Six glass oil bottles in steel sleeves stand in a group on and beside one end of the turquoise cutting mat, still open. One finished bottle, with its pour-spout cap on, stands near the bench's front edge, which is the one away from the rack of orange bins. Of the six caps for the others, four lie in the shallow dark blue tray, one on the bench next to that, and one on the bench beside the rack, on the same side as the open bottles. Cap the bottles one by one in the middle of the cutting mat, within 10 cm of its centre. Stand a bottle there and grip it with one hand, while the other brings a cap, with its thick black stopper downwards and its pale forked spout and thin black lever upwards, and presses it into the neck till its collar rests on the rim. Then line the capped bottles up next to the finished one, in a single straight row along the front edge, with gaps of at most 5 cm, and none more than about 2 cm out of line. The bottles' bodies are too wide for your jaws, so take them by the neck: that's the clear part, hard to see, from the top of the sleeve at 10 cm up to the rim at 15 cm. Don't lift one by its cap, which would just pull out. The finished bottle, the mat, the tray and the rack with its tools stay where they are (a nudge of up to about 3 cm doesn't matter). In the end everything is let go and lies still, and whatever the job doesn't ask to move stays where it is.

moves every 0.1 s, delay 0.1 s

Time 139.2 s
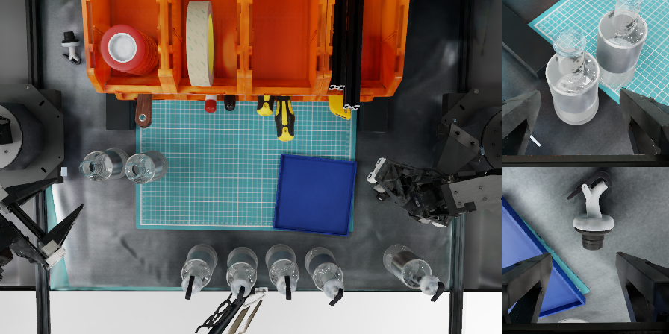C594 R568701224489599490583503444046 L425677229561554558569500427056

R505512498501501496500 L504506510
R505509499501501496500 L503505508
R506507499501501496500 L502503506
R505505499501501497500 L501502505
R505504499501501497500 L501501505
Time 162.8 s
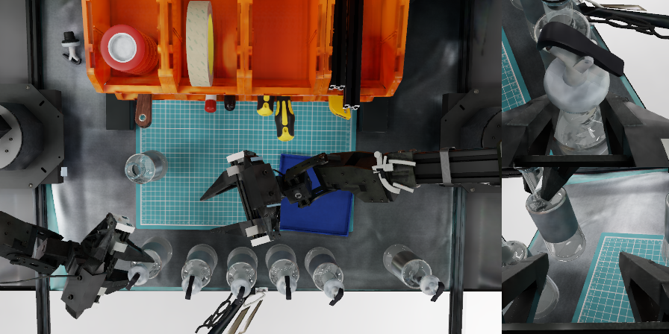C594 R482677219412532465472525593051 L457683192575556464457500410026

R492490506 L502492490499502497490
R493489504 L502490490499502497490
R493490505 L502491490499502497490
R493490505 L502490491499502497490
R494490505 L502491490499502497490
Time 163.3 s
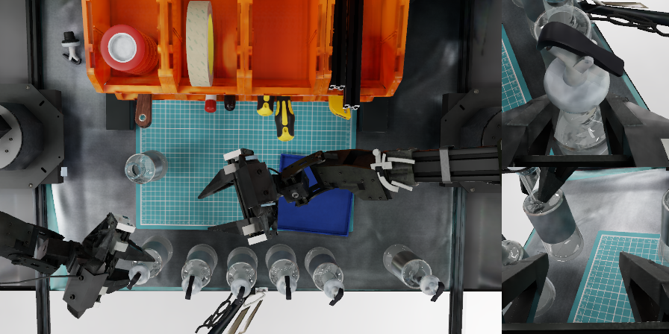C594 R482677219412533465472524593051 L457684192575556464457501410026

R495492504 L502491492499502497490
R496495502 L502494495
R499497501 L501497498
L501498499
L501498499
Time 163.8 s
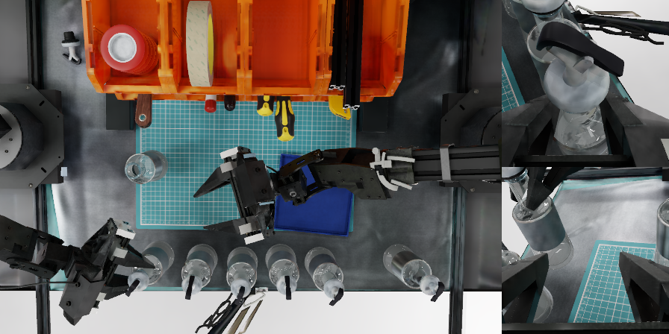C594 R480675220411532466473523593051 L457682190575554463455501411026

hold
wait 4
R493500505503502495500 L501507498500500502490
R487499510505504490500 L503512496501500504490
R484497512506508489500 L503516496502500503490
R483497513508509489500 L504515497
